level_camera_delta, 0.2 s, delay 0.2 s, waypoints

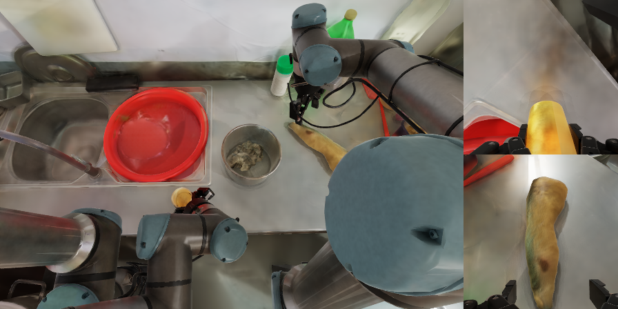R 259 638 413, 25 94 -24, -68 0 -73, 84. L -128 707 147, -44 80 41, -69 -1 -72, 52. Camera 938, 2 92 39, 100 -2 0

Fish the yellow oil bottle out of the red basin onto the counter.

R500500500500500500499 L501512500504500503460
